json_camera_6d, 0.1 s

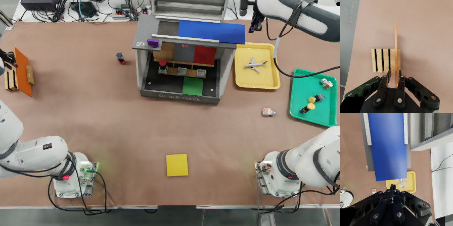R 359 -365 823, 8 26 96, 15 -96 25, 1. L -888 -264 1067, 1 34 94, 94 -32 11, 26. Camera 1042, -1 -35 -94
{"right": {"position": [0.359, -0.365, 0.823], "rotation": [-0.986, -0.125, 0.113, 0.150, -0.957, 0.250], "gripper": 0.001}, "left": {"position": [-0.888, -0.264, 1.067], "rotation": [-0.334, -0.885, 0.324, 0.943, -0.316, 0.109], "gripper": 0.026}}

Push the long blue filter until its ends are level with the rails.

{"right": {"position": [0.369, -0.361, 0.818], "rotation": [-0.989, -0.102, 0.106, 0.123, -0.969, 0.216], "gripper": 0.001}, "left": {"position": [-0.889, -0.264, 1.067], "rotation": [-0.334, -0.885, 0.323, 0.942, -0.316, 0.109], "gripper": 0.026}}
